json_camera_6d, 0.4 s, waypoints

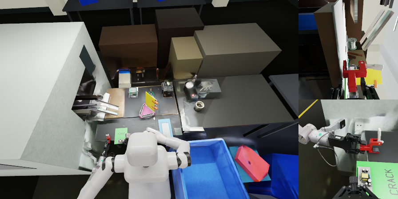R -240 402 1235, -89 35 30, -15 -83 53, 0. L -400 419 1292, 20 -83 53, -1 -54 -84, 39. Camera 1330, -2 -53 -85
{"right": {"position": [-0.240, 0.402, 1.235], "rotation": [-0.439, -0.424, -0.792, -0.151, -0.834, 0.530], "gripper": 0.000}, "left": {"position": [-0.400, 0.419, 1.292], "rotation": [-0.980, -0.163, 0.110, -0.005, -0.538, -0.843], "gripper": 0.039}}

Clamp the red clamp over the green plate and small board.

{"right": {"position": [-0.240, 0.402, 1.235], "rotation": [-0.437, -0.426, -0.792, -0.151, -0.834, 0.531], "gripper": 0.000}, "left": {"position": [-0.399, 0.417, 1.293], "rotation": [-0.981, -0.152, 0.117, -0.017, -0.536, -0.844], "gripper": 0.000}}
